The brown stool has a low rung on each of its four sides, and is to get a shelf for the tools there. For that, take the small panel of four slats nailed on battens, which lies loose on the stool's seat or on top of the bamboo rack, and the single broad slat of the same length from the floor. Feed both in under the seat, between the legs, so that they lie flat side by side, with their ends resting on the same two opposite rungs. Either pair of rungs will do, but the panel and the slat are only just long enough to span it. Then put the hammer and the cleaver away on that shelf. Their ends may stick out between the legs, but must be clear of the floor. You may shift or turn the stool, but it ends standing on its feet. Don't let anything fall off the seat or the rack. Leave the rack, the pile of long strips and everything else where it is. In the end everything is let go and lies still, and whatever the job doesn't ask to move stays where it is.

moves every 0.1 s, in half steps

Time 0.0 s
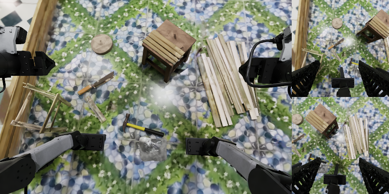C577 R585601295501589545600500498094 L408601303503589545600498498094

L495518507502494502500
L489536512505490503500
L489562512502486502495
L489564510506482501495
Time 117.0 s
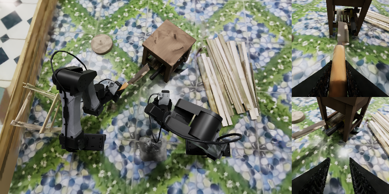C577 R520698295506565576600499493049 L457706313555559559575496434032

hold
hold
L500504498
L500504498
L500504498
hold
L500504498
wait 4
L505512509500498500490
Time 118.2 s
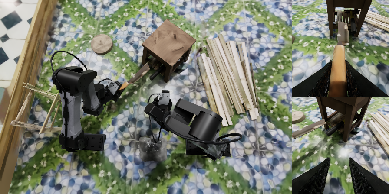C577 R520698295506565576600499493049 L457706313555558560575496434032

L513520520
L527528539503496495490
L537534549503496494490
L541542549501496494490
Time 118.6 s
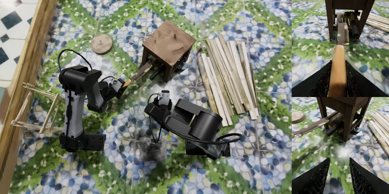C577 R520698295506565576600499493049 L462709320556555562575498434032

L543542551501496494490
L543546549501494494490
L543550547497494494490
L540552545495494495490
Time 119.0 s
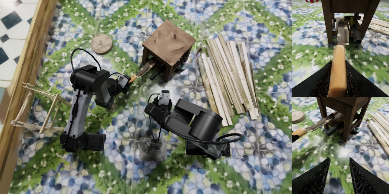C577 R520698295506565576600499493049 L471713329559549564574499433032

L541550549495494497490
L539546551494494497490
L539546551492494499490
L537542551490494499490
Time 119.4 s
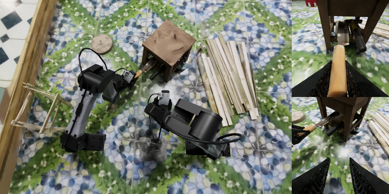C577 R520698295506565576600499493049 L479715338561544566574498433032

L537540551490496499490
L535536552490496501490
L533534552488496502490
L532534554488494504490
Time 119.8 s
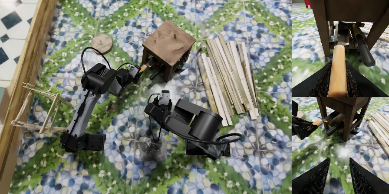C577 R520698295506565576600499493049 L487715348562542566574498433032

L534534556488494504490
L532534554489494506490
L529534553489494508490
L515536532489494508490
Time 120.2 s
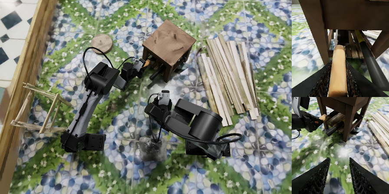C577 R520698295506565576600499493049 L494715358562542567574498433032

L514542528489494508490
L511546525487496508490
L509544521487496508490
L509540521489496508490
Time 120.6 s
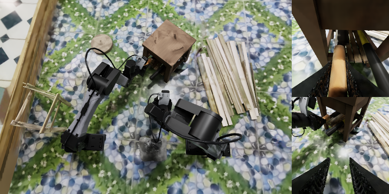C577 R520698295506565576600499493049 L497717362561544566574498433032

L509534521489496506490
L511534521491496505490
L508534517491496505490
L506534513491496505490
